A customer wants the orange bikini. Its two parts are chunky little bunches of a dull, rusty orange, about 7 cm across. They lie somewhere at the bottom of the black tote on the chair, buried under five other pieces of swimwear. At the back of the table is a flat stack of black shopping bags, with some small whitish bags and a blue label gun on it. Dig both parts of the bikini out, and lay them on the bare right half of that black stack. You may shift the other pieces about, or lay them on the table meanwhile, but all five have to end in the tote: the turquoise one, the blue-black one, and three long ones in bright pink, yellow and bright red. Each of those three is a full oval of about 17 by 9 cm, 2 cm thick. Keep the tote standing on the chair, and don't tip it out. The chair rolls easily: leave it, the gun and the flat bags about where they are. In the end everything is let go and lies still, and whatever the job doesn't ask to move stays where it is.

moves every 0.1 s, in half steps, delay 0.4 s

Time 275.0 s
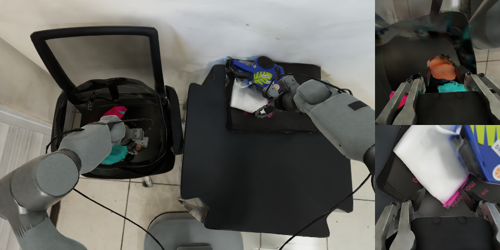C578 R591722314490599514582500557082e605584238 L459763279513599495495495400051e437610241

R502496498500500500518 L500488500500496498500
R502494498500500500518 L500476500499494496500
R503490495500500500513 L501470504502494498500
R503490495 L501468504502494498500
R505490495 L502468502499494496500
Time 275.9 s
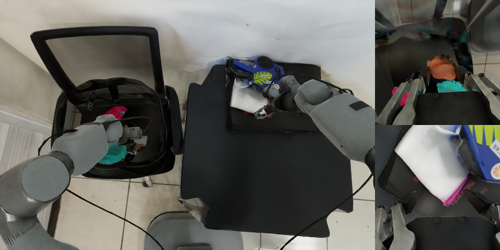C578 R592721314490599514582500557100e605583238 L459757279516599495500495400051e434605239

R497486492504496501500 L500472502499494496500
R496482490504496501500e500478488 L499470504500492498500
R494482491504496501500 L499468504500494498500
R496482490505496503500 L500468502500494498500e481484481
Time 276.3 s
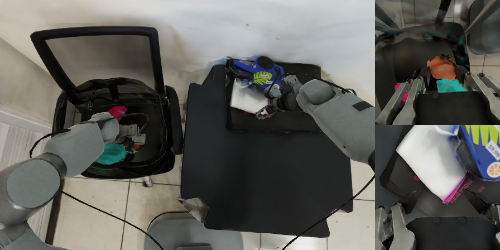C578 R592719313490598514582500557100e606581237 L460752280518598495503495400051e432601237

R494482491505494503500 L498468502500494498500e479484481
R498482488504496501500 L505468503501494496500
R496486490504496501500 L505476505
R494486491505496503500 L502476502500496498500
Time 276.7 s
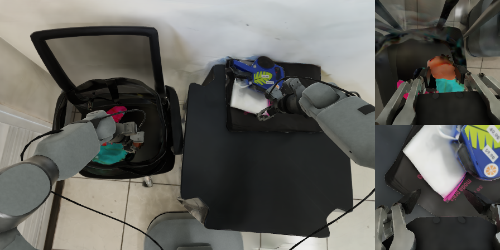C578 R591716312488598518580499559100e606577234 L459746280519598496508494401051e429598234

R494486489505496503500 L500472502499494496500
R494484489507496503500 L499468504499494496500
R494482489507494503500 L498468502500494498500
R494482487504494501500 L501468504502494498500
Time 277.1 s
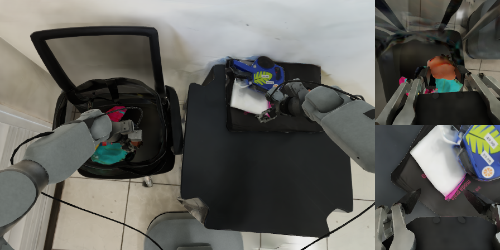C578 R590713311486597520579498562100e608574232 L460741280521598496511494401051e426595231

R492482487504496501500 L501468504499494496500
R490484487507496503500e523488480 L500470502499494496500
R494488489505496503500e523492482 L499476504
R490488487505496503500 L500476502500496498500
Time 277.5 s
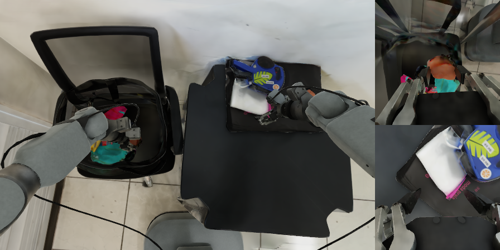C578 R589710309484596524576497564100e611571229 L460735281523597498515494401051e424592229

R486486490507494503500 L502472500500494498500
R488486486505494503500 L501470504500494498500
R490486485505494503500 L500468502500494498500
R490486485507494503500 L499468504500494498500e482490478
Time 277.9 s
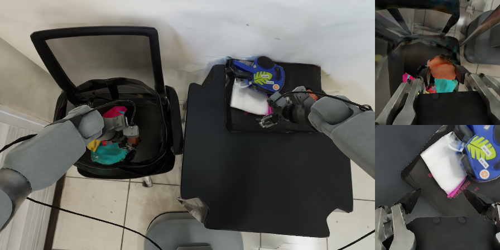C578 R588708307482595527575495566100e613569225 L460730281525597498518493402051e423589226

R489486483507494503500 L500468502501494496500e482492478
R489486483507496503500 L505468503501494496500
R492490489 L503476504
R492492485502496502500 L503476504500496498500
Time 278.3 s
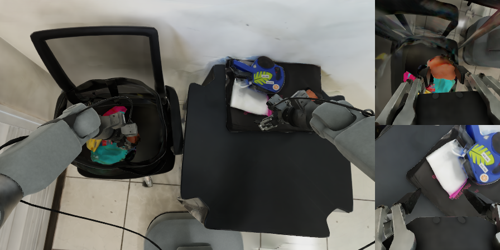C578 R585705305479593531572493569100e615567223 L460724281526596498523492403051e421586223

R490490485505494503500 L504474501499494496500
R488488486507494503500 L505470503499492496500
R487488484507494503500 L504470501499492496500
R487488482507494503500 L505468503501494496500
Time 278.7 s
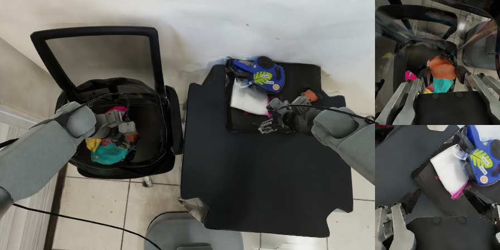C578 R584703303477592533570492571100e617565220 L460719282529596499526492404051e419584220

R489490482507496503500 L504468501500494498500
R487490482505494503500 L506468501500492498500
R490492485503496504500 L506476501e487498484
R490490487505496503500 L506478501499494496500e487500484
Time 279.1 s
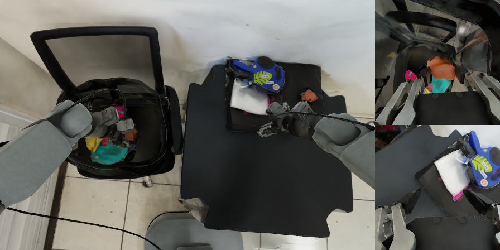C578 R581701300474589537568490573100e618563217 L461713282531595501530491405051e418582217

R490490485507494503500 L512474502499494494500
R487490482507494503500 L515470506501492496500
R487490482505496503500 L515470504501492496500
R485488482505496503500 L514470502501494496500
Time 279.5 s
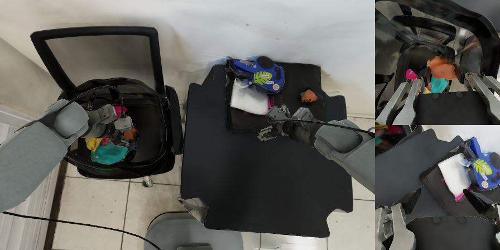C578 R579699298471588539566488575100e620562214 L462708282533594501535489407051e416580213

R487488484507494503500 L514470502499492496500
R487490482507494503500 L517470503499492496500
R490492485 L511478504502494498500
R488492486504496501500 L515482504501494496500
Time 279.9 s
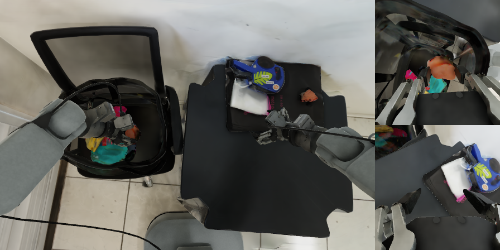C578 R577697295468585541563486576100e622561212 L465703283535594503539488409051e415579211

R488490486507494503500 L520480501499492496500
R487490482505494503500 L522478500499492496500
R487490482505496503500 L525476502501492496500
R485488484507494503500 L525478502501492496500
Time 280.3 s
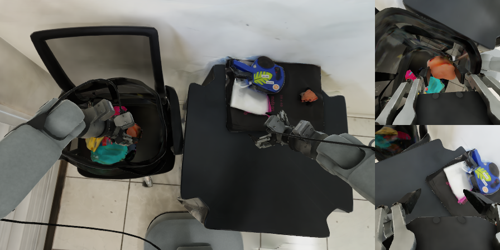C578 R575695293466583544561484578100e623560209 L467698283537593505544487411051e414577208

R485490482507494503500 L526478500499492494500
R487488482507494503500 L524478500499492494500e514478498
R490492485505496503500e516502485 L516484501502494498500e518474499
R490492487505496503500 L514490500500496500500
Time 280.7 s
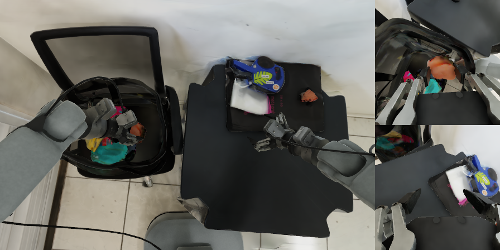C578 R572693290463581546558482579100e624559207 L472694283539592507549485414051e414576207

R486490486505496503500 L522492499499494496500
R485488482505494503500 L529490502499492496500
R485488482507494503500 L530490499499492496500e517482503
R485490484507496503500 L530488499501494496500e523476504
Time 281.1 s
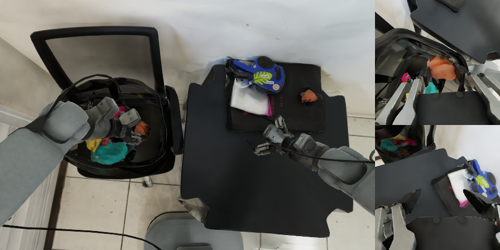C578 R571692288460578548556480580100e626559205 L476691283542590509553483417051e415573206

R485490482505494503500 L526490498500494498500
R485490482507494503500 L526492498500492498500
R490492487505496503500 L522494499
R488494486503496504500 L524496498500496498500
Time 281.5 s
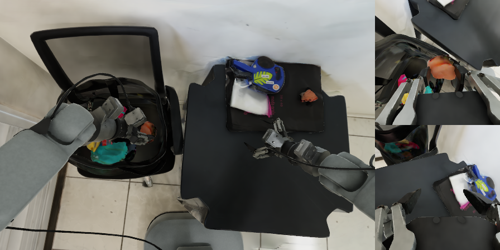C578 R568690285457576550554477581100e628559203 L482689284544589511557482420051e417572206

R486490488507494503500 L528496500499494496500e524482508
R486490486507494503500 L532498497499494496500e526480510
R485492484505496503500 L526502496500494498500
R486492486507496503500 L528500498500494498500
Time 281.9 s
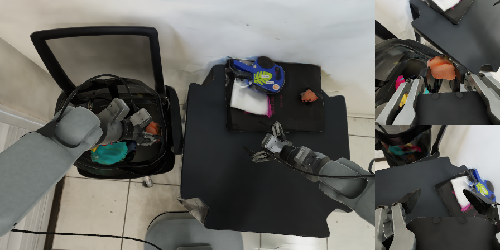C578 R566688283454573551552475582100e629559201 L486688284545588513561481423051e419569207

R484492486507494503500 L532498497500494498500
R486492486505494503500 L532500497499496496500
R488492490505496503500 L524502496498498498500e520490509
R488494490505496503500 L524504496498496498500e522488511
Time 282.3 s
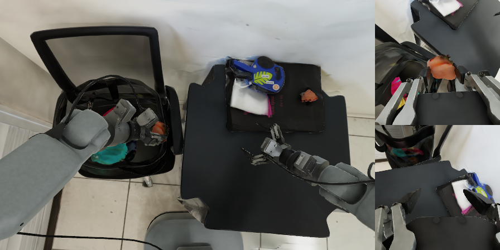C578 R563687281452570553549472582100e630559200 L492688284546587515564479426051e422567208

R486494488505494503500 L526504498500494498500
R486496490505494503500 L528504498500494498500
R486496490507494503500 L532506495500496498500
R486496488507494503500 L532506495499496496500
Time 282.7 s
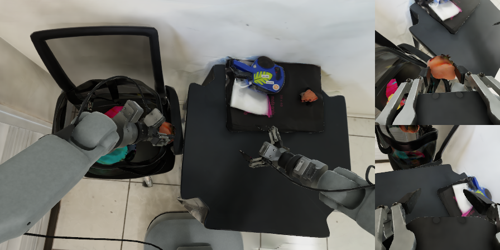C578 R561686279449567554547470583100e631559199 L498688283548587516566477429051e424566210

R484498486505496503500 L532506495499496496500
R484498488505496503500 L532506497500496498500
R486498488503496504500 L524504496
R486498490503496504500 L524504496500496498500
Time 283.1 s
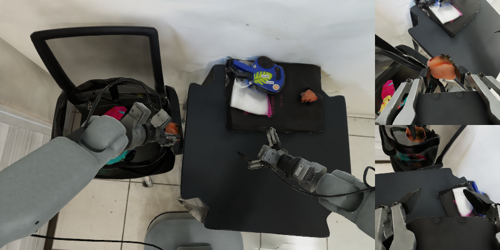C578 R559684278445564555544466583100e632560199 L504689283548586518569476432051e427566212

R485498492504494501500 L528504498499494496500
R483500493504494501500 L533506493499496496500
R481498493505496503500e511512504 L532506495500496498500
R480498491505496503500e511514504 L532506495498496498500
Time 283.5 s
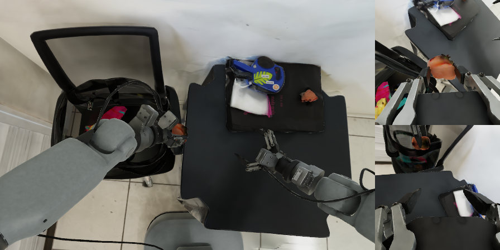C578 R557684276443561555543464583100e633561200 L508689283549585520571475434051e428566214

R480498491505494503500 L532506497499496496500
R480498491505494503500 L530506497499494496500
R485500494 L523506494
R481502495502498502500 L526504496500498498500
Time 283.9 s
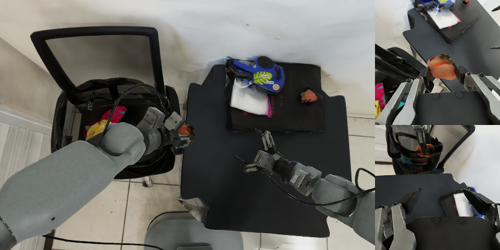C578 R554684276441558556541462583100e634563201 L515690283550584522573473437051e430567216

R477502496502496502500 L528506498500496498500
R473504494502496502500 L532506495500494498500
R475504498503496504500 L532506495500494498500
R475504496 L532506495499496496500
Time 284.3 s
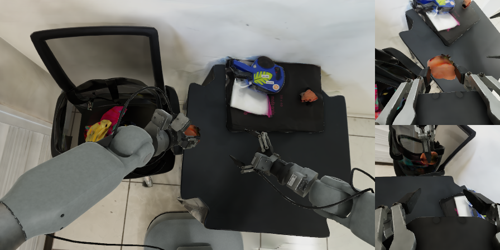C578 R551684276439556556540460583100e634564203 L519691283551583523575471440051e432567218

R476504500502496502500 L532506495497496496500
R482502501 L523506494
R480506503 L520504497500498498500e500510510
R475508508 L518504499e497512509
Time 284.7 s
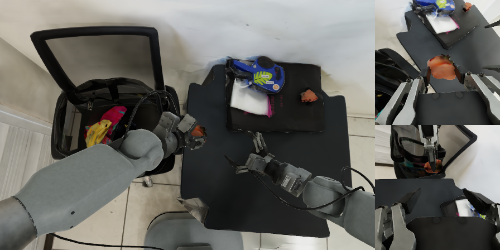C578 R547685275437555555538460583100e633566206 L525692282551582526577470443051e435568221

R473510510 L520502497500496498500
R475510510 L518502497
R477510510 L517504495
R479508507e497516519 L514504498500498498500
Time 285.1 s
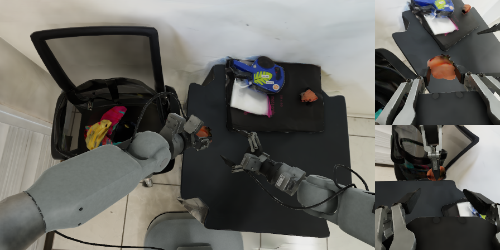C578 R543686276437554555537459583100e632568210 L529693282551582526578469445051e436569223

R483506505e500514514 L512502500e493512507
R485504506 L508502497
R487506508 L508500497
R487508508 L506500499
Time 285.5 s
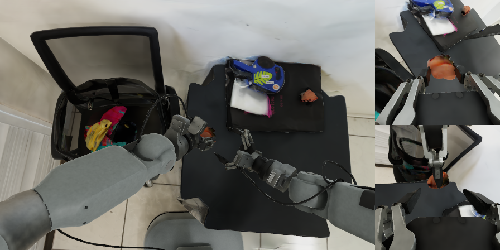C578 R539688278437554555537459583100e630570215 L533693282552581527578468447051e437570224

R489506508 L506502499500498498500
R491506506 L504502499
R491504506 L504502497
R491504506 L504500499e488514504
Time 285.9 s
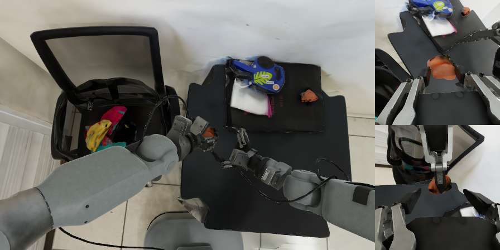C578 R536690279436554555537459583100e629572217 L534693282552581527578468447051e436572225

R491504506 L504502499e488516504
R493504505 L506502499
R493504505 L504500499
R493504505 L504500501
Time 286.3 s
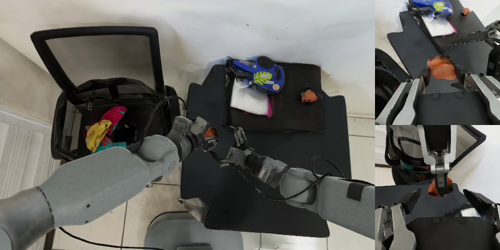C578 R535691280436554555537459583100e627573219 L534693282552581528579467448051e436572225

R491504506
R491504506 L504500501500498500500
R491502506 Le490514504
R493502505 L506500499e488516504
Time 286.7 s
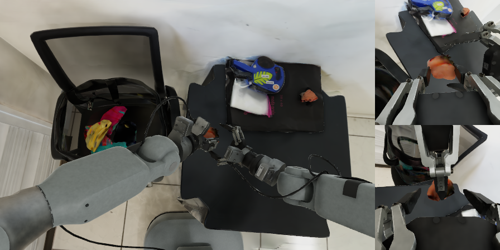C578 R533692282436554555537459583100e626574221 L535693281552581528579467448051e435574226

R495502505 L506502497
R496502503 L504500497
hold
hold
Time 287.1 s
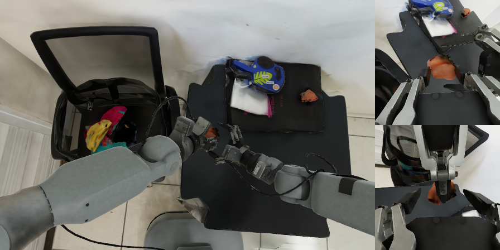C578 R532693283436554555537459583100e625575223 L535693282552581528579467449051e435575226

hold
hold
hold
hold
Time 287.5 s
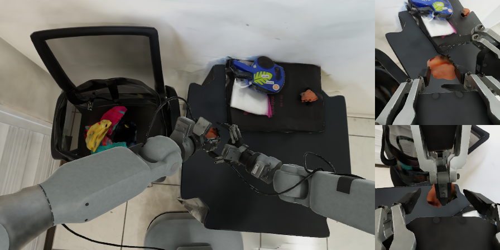C578 R531693283436554555537459583100e625576223 L536693282552581528579467449051e434575226

R498502500500500500495
R498504500500500500495
R498504500500500500493
R498502500500500500493
R498502500500500500493
R500500500500500500493
R500500500500500500493
R500500500500500500493
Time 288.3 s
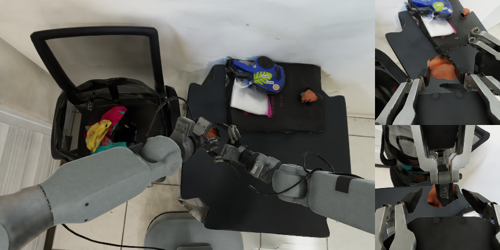C578 R531694283436554555537459583092e625576224 L536693282552581528579467448051e434575226

R500500500500500500493
R500500500500500500493
R500500500500500500493
R500500500500500500493
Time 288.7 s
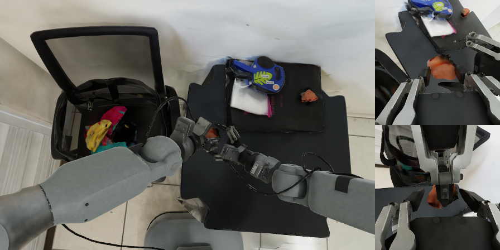C578 R531694283436554555537459583083e625576224 L536693282552581528579467448051e434575226

R500500500500500500493
R500500500500500500493
R500500500500500500493
R500500500500500500493
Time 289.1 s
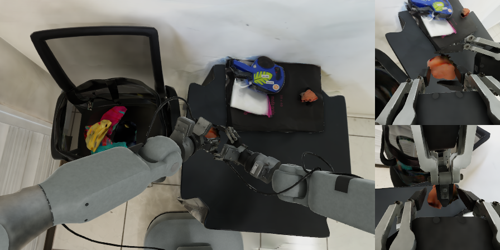C578 R531694283436554555537459583074e625576224 L536693282552581528579467448051e434576226

R500500500500500500493
R500500500500500500493
R500500498500500500493
R500500498500500500493
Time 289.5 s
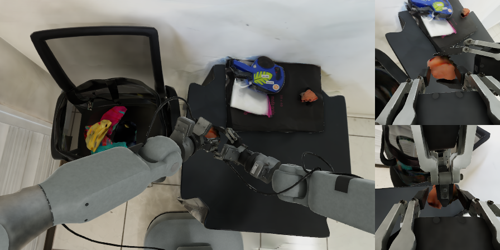C578 R531694283436554555537459583064e625576224 L536694281552581528579467448051e434576226

R500500498500500500493
R500500498500500500493
R500500498500500500495
R500502498500500500505 L500500502500500500514
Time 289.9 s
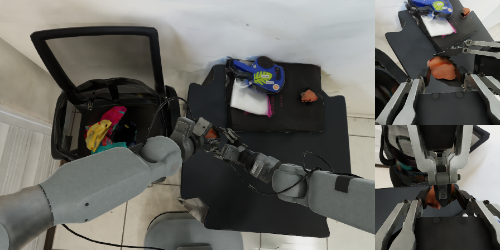C578 R531694283436554556538459583059e625576224 L536694281552581528579467449051e434576226

L500500502500500500508
L500500500500500500505
R500500498500500500505
R500500500500500500505
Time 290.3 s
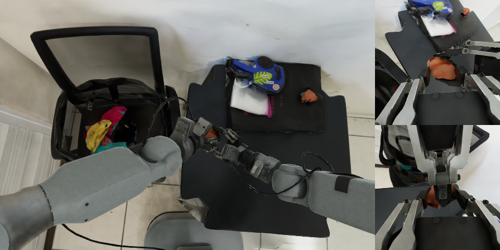C578 R531694283437554556538458583057e625576224 L536694281552581528579467449054e434576226

hold
R500500502500500500505
hold
R500500502500500500505
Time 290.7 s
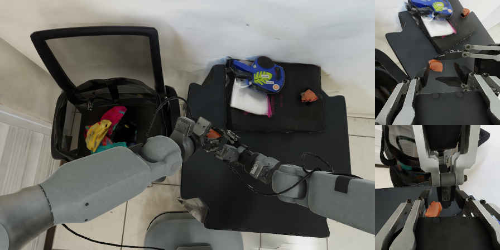C578 R531694283436554555537459583050e625576224 L536693282552581528579467449059e434576226

R500500502500500500505
hold
R500500502500500500505
hold
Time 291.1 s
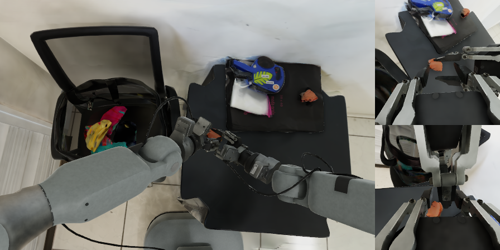C578 R531694283436554555537459583045e625576224 L536693282552581528579467449059e434576226

hold
R500500500500500500514
hold
R500500500500500500496
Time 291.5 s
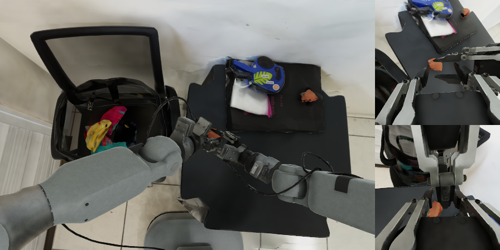C578 R531694283436554555537459583039e625576224 L536694281552581528579467448059e434576226

R500500500500500500490
R500500500500500500491
hold
hold
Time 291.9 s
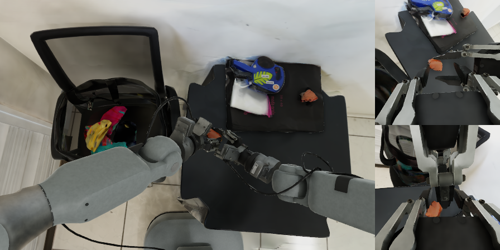C578 R531694283436554555537459583048e625576224 L536694281552581528579467449059e434576226

hold
hold
R500500500500500500540 L498498500500500500512
R500500498500500500540 L498498500500500500512
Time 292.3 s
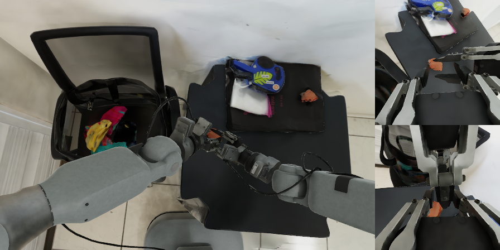C578 R531694283436554555537459583039e624576224 L536694281552581528579467449059e434576226

R502498498500500500540 L498494500500500500508
R502498498500500500523 L496492499
R502498498500500500511 L494490499
L493490497e483506493
L496492499e483508493
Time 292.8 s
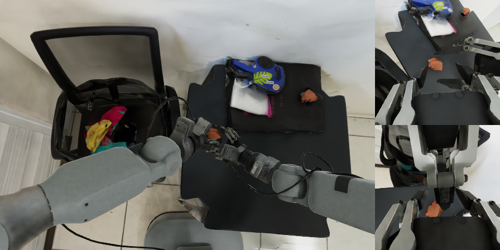C578 R531694283436554555537459583081e625576224 L536693281552581528579467448070e433575226

L502494498
hold
hold
hold
